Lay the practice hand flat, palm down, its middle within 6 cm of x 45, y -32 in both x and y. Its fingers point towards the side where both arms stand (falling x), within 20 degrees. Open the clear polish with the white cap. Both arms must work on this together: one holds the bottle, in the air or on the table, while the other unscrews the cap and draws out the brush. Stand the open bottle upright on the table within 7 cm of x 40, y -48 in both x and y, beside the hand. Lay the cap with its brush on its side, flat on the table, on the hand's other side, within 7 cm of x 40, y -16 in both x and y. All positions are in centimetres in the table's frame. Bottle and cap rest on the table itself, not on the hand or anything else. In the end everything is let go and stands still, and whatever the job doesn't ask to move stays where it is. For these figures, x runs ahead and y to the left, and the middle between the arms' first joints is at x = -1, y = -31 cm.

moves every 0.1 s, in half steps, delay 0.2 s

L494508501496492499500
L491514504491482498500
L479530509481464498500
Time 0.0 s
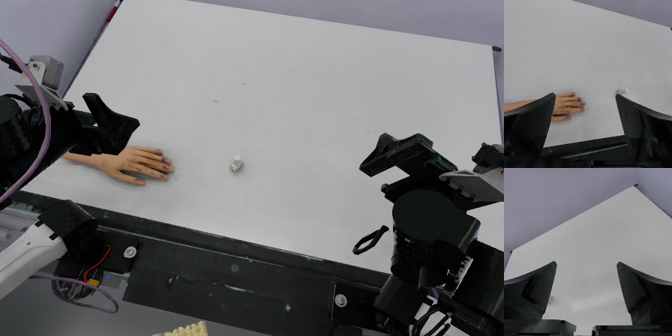C563 R561615314535511593583542464094 L439627340538532587591471471093

L466542514473446498500
L447552520466426495500
L433552521464412494500
L427544521465404491500
L428536518469402491500
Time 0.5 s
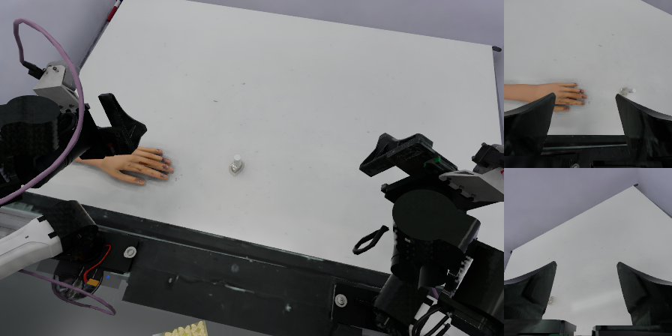C563 R561615314535511593583542464094 L438636340522548585595470492093

L430532518471402490500
L430534516472402492500
L431534514472404492500
L437534512472406494500
L443536511472408494500
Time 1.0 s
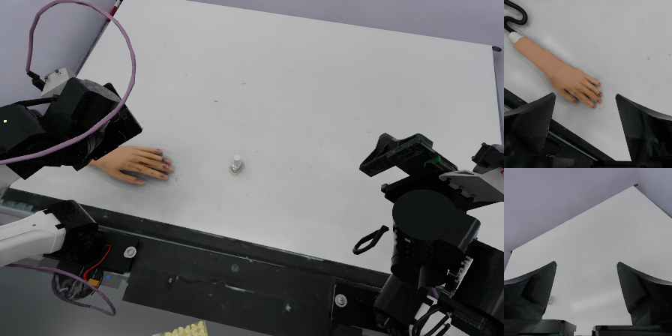C563 R561615314535511593583542464094 L428649343479571568583477550093

L448542508472412494500
L458544505474420492500
L464544502476428493500
L473534500482444494500
L482522500487456495500
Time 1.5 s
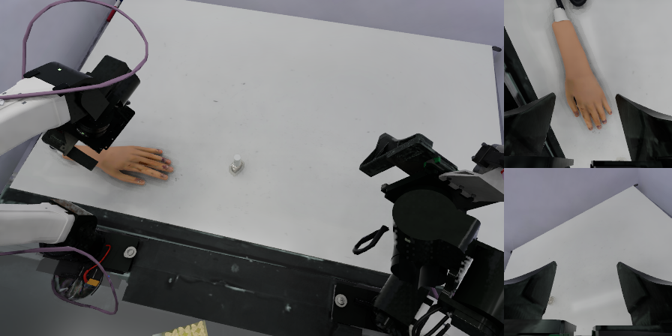C563 R561615314535511593583542464094 L418662346451582529544494590093

L489504498495472495500
L494490501500482498500
L496484499502490500500
L494482499500494500500
L494482499
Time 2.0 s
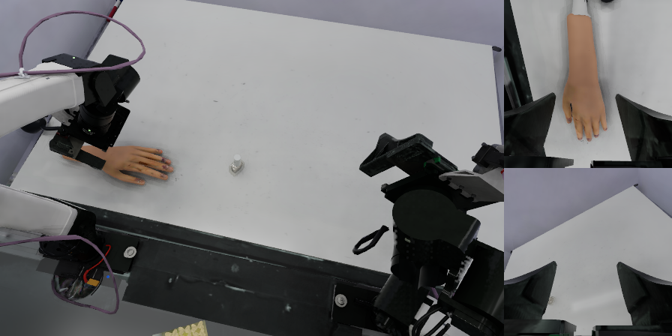C563 R561615314535511593583542464094 L416668347449585512524500597093

L494482499
L493484497
L495490495
L494496493
L497496497
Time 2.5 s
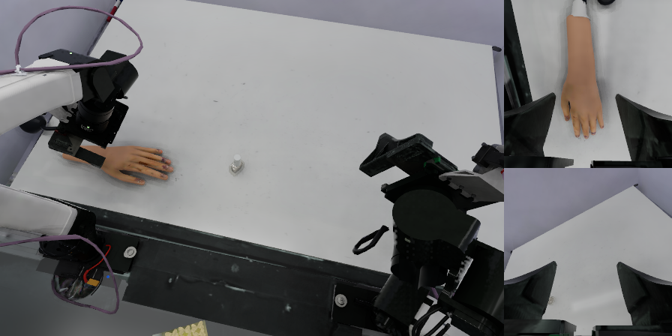C563 R561615314535511593583542464094 L416666347450586512522500598093

hold
hold
hold
hold
hold
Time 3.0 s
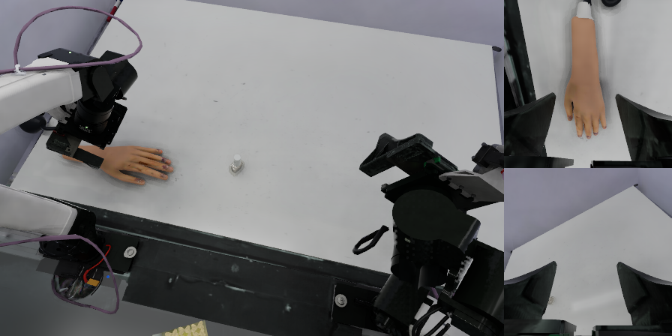C563 R561615314535511593583542464094 L415666346449585510522501598093

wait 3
L490512502502498502494
L480526501502498502494
L473548500502498502495
L472568494
L482570494
L490562500
L494548501
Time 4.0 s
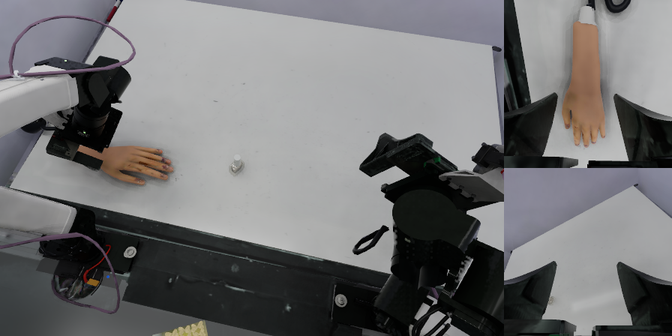C563 R561615314535511593583542464094 L412671346449586510518499598087

L493540497497504503500
L494530493495504503500
L493526489493504504500
L493524485491504506500
L492524483491504506500
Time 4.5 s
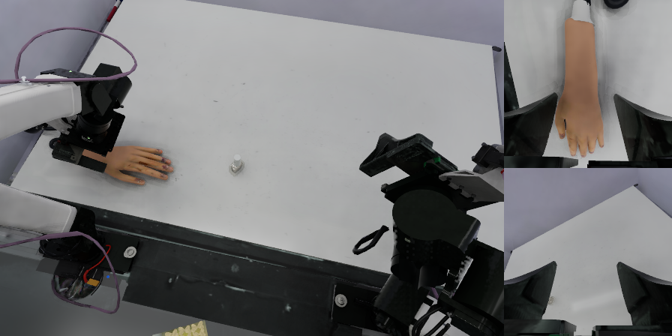C563 R561615314535511593583542464094 L412675348450586513518496598087

L492524483491504506500
L492522483491504504500
L493518485491504504500
L494510491495502503500
L495504497
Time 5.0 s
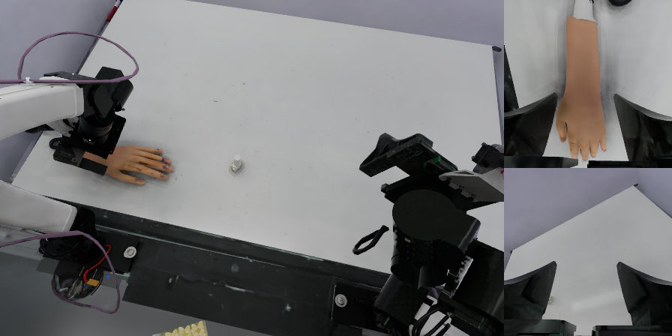C563 R561615314535511593583542464094 L412678347450586511519498598087

hold
hold
hold
hold
L500500500500500500460
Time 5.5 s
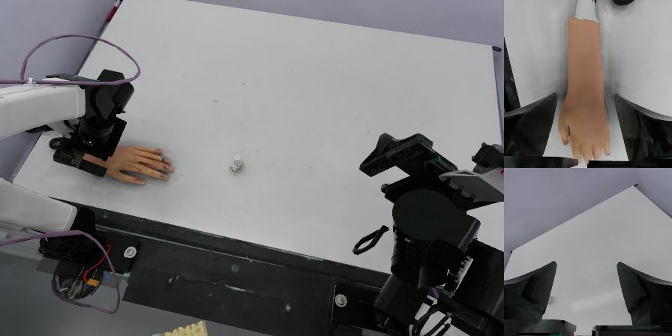C563 R561615314535511593583542464094 L411678346449585510520500598087

L500500500500500500460
L500500500500500500460
L500500500500500500460
L500500500500500500460
L500500500500500500460
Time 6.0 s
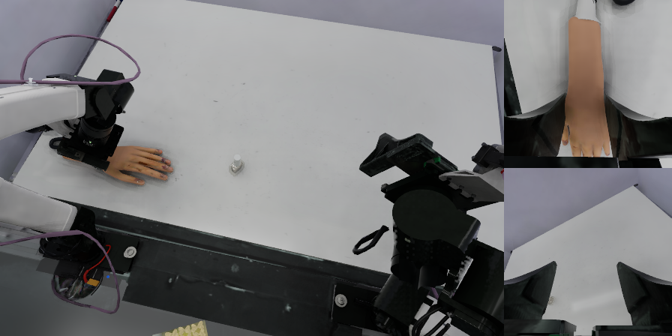C563 R561615314535511593583542464094 L411678346449585510520500598054

L500500500500500500460
L500486500
L500474500
L500450500
L502426502
L519412522502506500490
L539410545508510498490
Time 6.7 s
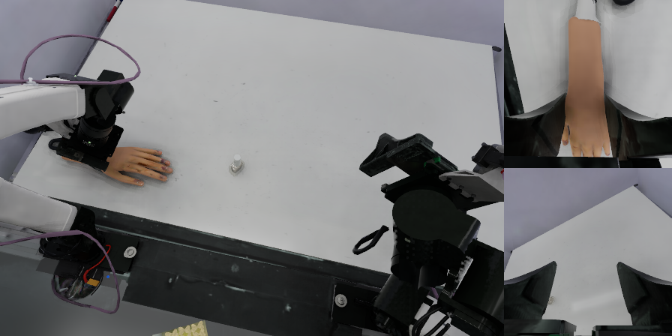C563 R561615314535511593583542464094 L411678345448585508520502598054

L564432564508518498490
L580454572504522499490
L595470583502526500490
L604472595504526499490
L612466606507528496490
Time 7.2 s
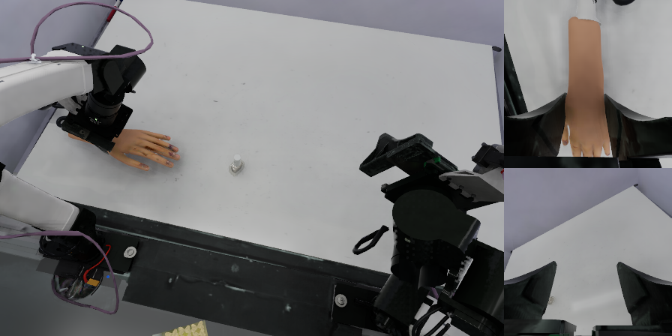C563 R561615314535511593583542464094 L419668354449585513529503596054

L615464609509530496490
L616464603507534496490
L614464597505536497490
L619464590503542497490
L622462585503546497490
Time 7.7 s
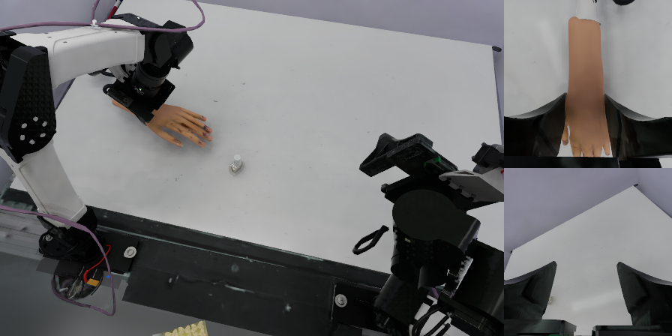C563 R561615314535511593583542464094 L440668373453585522546502589054

L630462577503552497490
L637462570503558497490
L642464558503564497490
L646466549503568497490
L645466535503572495490
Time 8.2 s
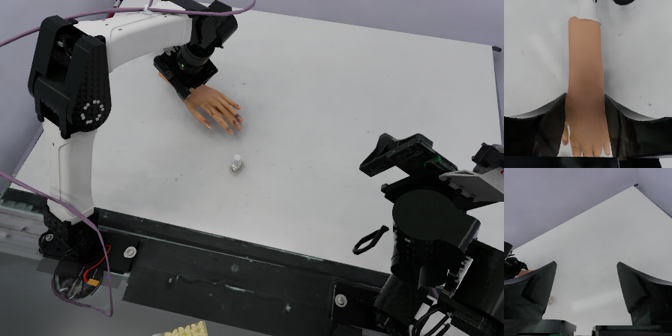C563 R561615314535511593583542464094 L463668389461585535569503572054

L647466526503574493490
L645464514502576491490
L648462512503578487490
L652462509505578485490
L653460506504578483490
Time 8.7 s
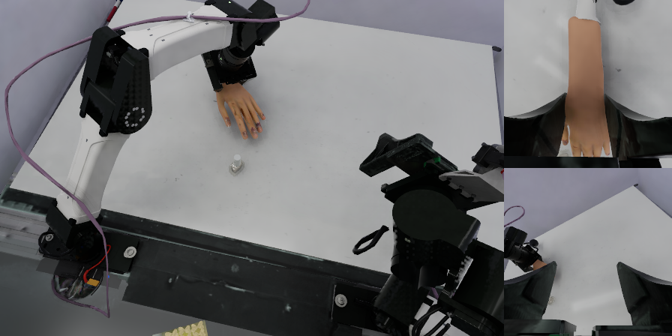C563 R561615314535511593583542464094 L485670393474585545592508538054

L645458508506572482490
L639458507506568480490
L618462506506556480490
L601468504506548480490
L577476503506534482490
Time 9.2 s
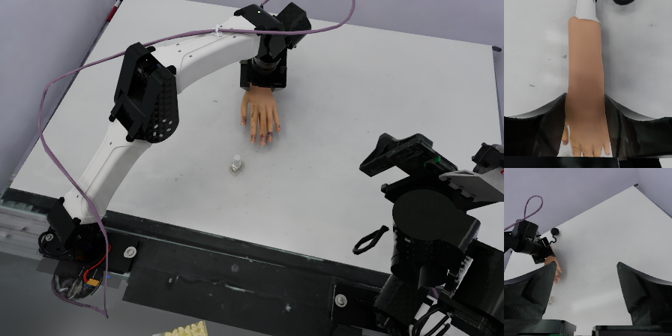C563 R561615314535511593583542464094 L506672393494587549600509498054

L564480504506526480490
L558480510509518477490
L555484508509512477490
L548488505509510477490
L548480505509508477490
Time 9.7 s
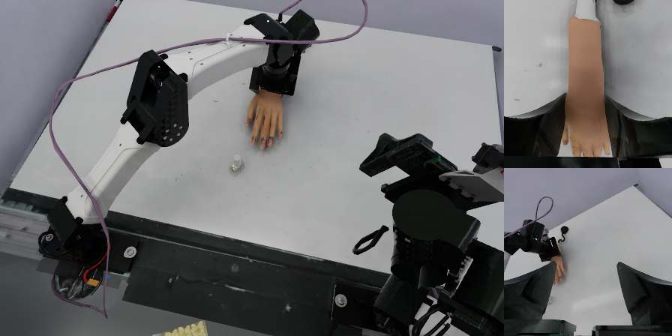C563 R561615314535511593583542464094 L511678393500588547598509483054

L548484505507508478490
L546486506506508480490
L548486504506508480490
L548486504506508480490
L548486504506508480490
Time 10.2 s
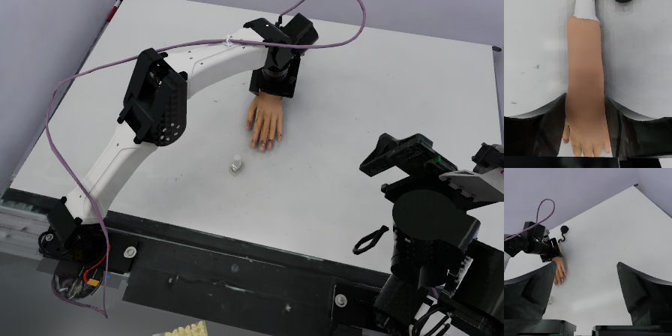C563 R561615314535511593583542464094 L511679393501588548598509482054

L548486505506508480490
L548486505506508480490
L548486504506508480490
L548486504506508480490
L546486504506508480490
L548486504506508480534
L548486504506506480534
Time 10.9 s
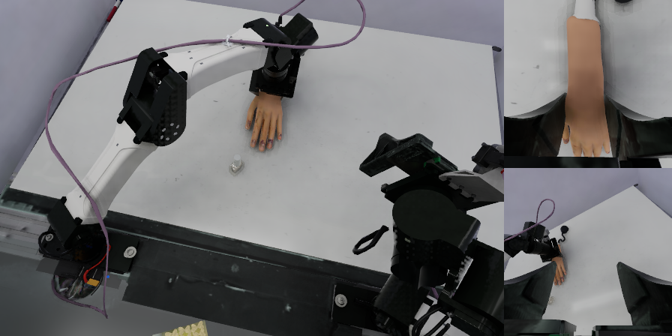C563 R561615314535511593583542464094 L511679393501587549598508482054

L546486504506506480532
L543482500502506483500
L534484496501506487500
L525484494500506490500
L518486498501504494500
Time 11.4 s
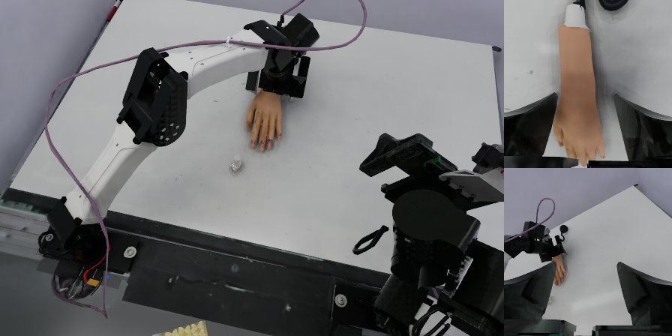C563 R561615314535511593583542464094 L514679394506586550598504481087

L514470499503504493500
L514452499503506493500
L512420497505512493500
L509388496505518495500
L497376476502538502500
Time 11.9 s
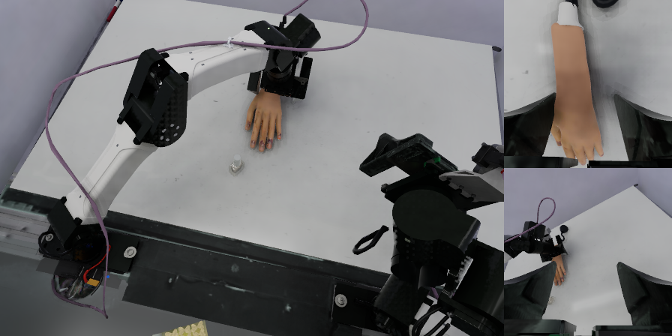C563 R561615314535511593583542464094 L515678394508586550598503479087

L484370458500556510500
L467400436497572521460
L455428426494580528460
L447464420491584535470
L445486420490588537500
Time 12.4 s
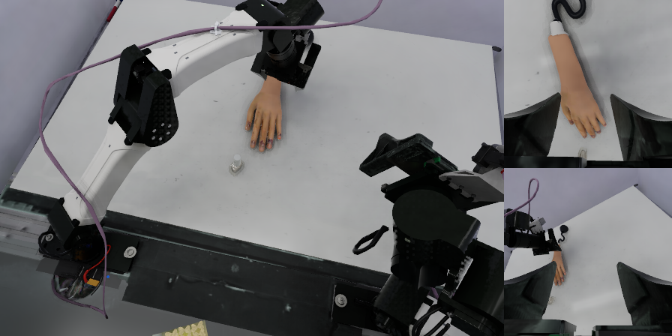C563 R561615314535511593583542464094 L517661389521586547589504454062

L445494422488588538500
L445492422488590538500
L446484424490590535500
L445480420490590535500
L440480417490590535500
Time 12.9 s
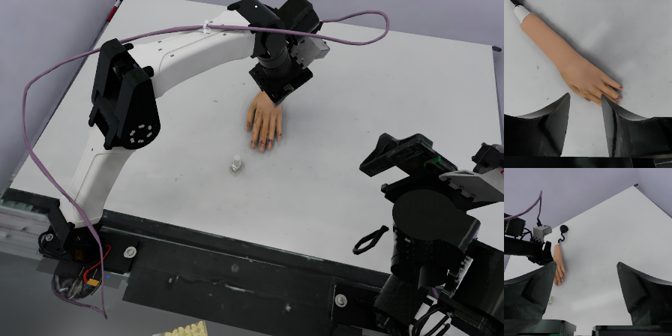C563 R561615314535511593583542464094 L511661377523593530553514416046

L440480415490590535500
L435482410488590536500
L432484409488590536500
L427484402486588536500
L421484397486586536500
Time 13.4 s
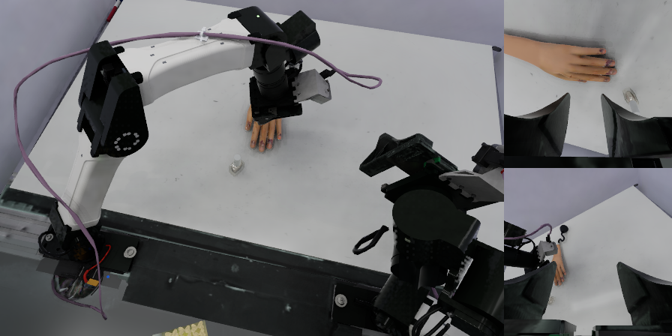C563 R561615314535511593583542464094 L506660363518597514500514401046

L422482399487576532500
L425482404488566529500
L433482423491550523500
L441486439492538518500
L450490462493522516500
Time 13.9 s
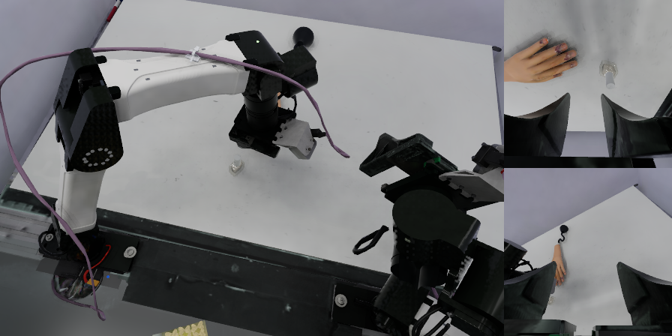C563 R561615314535511593583542464094 L498659346506600504453506412046

L458492477495512513500
L462492488494504512500
L462492488494502512500
L462492488494502512500
L462492488494500512500
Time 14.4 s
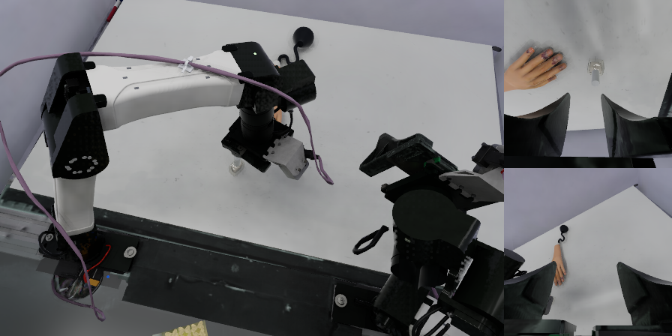C563 R561615314535511593583542464094 L496658341504600502441504419046

L467492491496500509500
L474492494497500507500
L483496498
L492500502
L497504503
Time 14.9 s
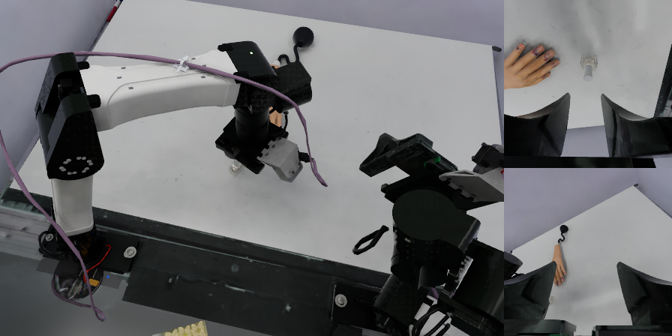C563 R561615314535511593583542464094 L492657339500600501440501420046

L501504504
L502504502
L502504502
L502502502
L502504502
L502502502
L502502502
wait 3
L502520500
L502538500
L502556500500498500500
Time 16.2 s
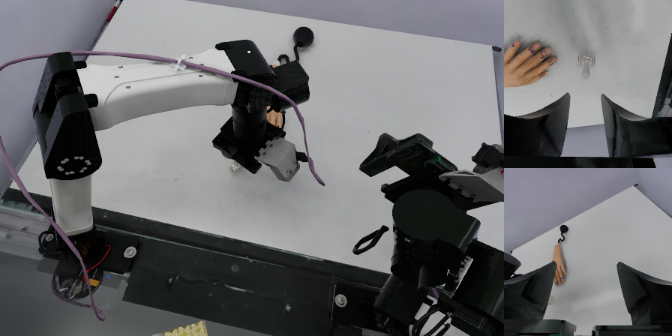C563 R561615314535511593583542464094 L491657339499600500441500420046

L508562500
L513558503
L517552504
L518538506
L515530505
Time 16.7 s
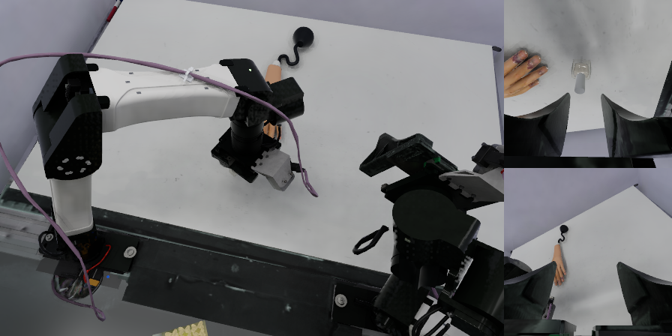C563 R561615314535511593583542464094 L489666339497600500441498420046

L511524504
L506522501
L504520499
L504518499
L504518499
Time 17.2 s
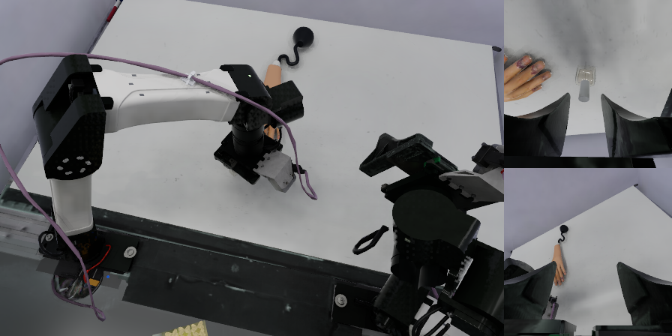C563 R561615314535511593583542464094 L491668339500600501441501420046

L502516500
L502510498
hold
hold
hold
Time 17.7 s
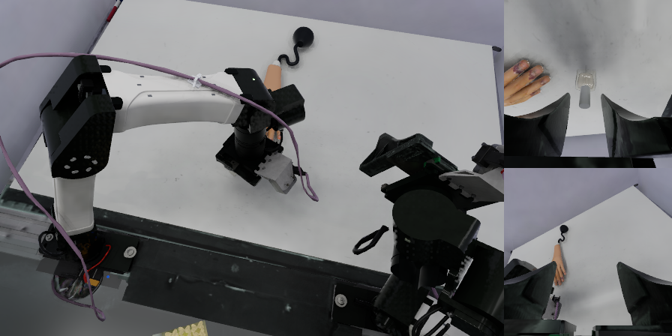C563 R561615314535511593583542464094 L491671339499600500441499419046

hold
L500498498500500500460
L500498500500500500460
L500498500500500500468
L500498500500500500486
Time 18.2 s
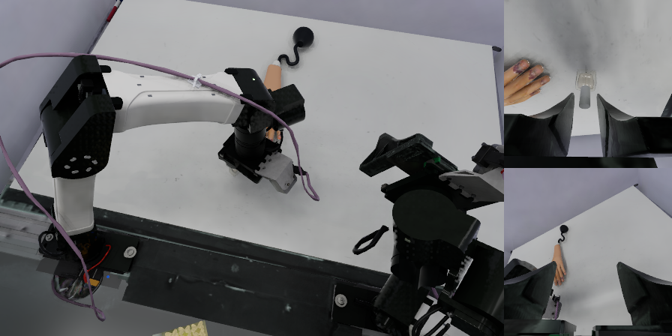C563 R561615314535511593583542464094 L491671339499600500441500419024

L500498500500500500486
L500498500500500500486
L502482500
L506466501
R490506502499498496460 L517434502499494496490
R479514505500496490460 L528406504498488492490
R457530510499490480469 L531404503495474487490
R440544516500488471495 L528420496491464486490
